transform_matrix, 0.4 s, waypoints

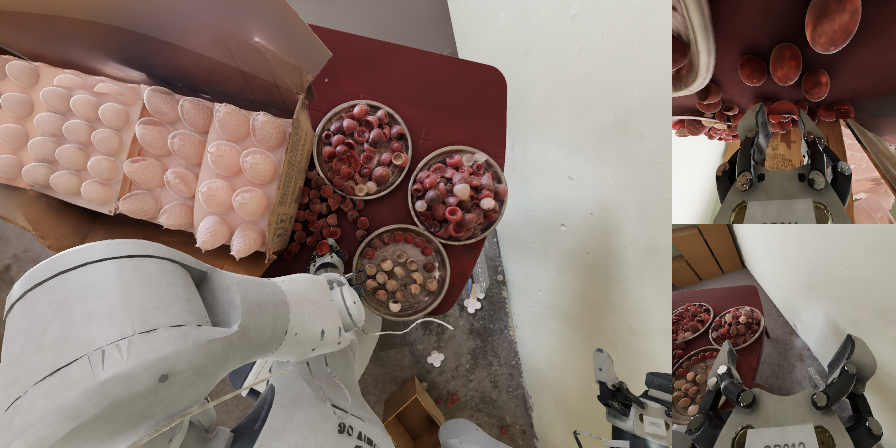R 456 -350 297, 92 25 -29, 25 -97 -2, 126. L 293 175 43, 23 25 -94, -86 50 -7, 40. Camera 389 200 704, -3 -2 -100, 53 -85 0
right matrix: 0.287 0.253 0.924 0.456 0.058 -0.967 0.247 -0.350 0.956 -0.017 -0.293 0.297; gripper: 0.126
left matrix: -0.454 -0.861 0.228 0.293 -0.826 0.503 0.254 0.175 -0.334 -0.073 -0.940 0.043; gripper: 0.040

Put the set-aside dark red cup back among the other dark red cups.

left matrix: -0.454 -0.861 0.230 0.291 -0.826 0.504 0.253 0.172 -0.333 -0.075 -0.940 0.066; gripper: 0.038
